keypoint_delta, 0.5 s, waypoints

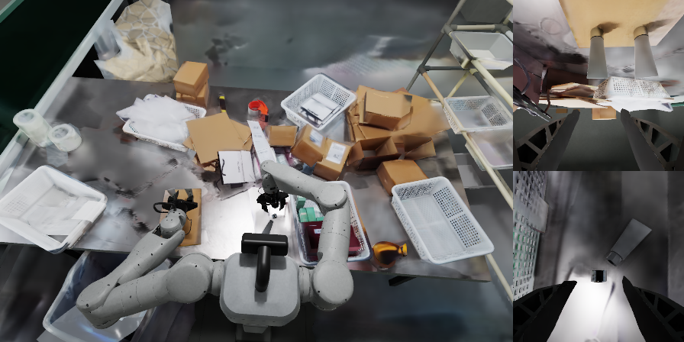R 116 1236 561, 14 96 -24, -98 10 -19, 59. L -306 1132 601, -3 45 90, -100 0 -3, 54. Camera 1305, 2 84 54, 100 -2 0

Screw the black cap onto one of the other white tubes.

R503550496508499510501501498 L500500500495500500504500500
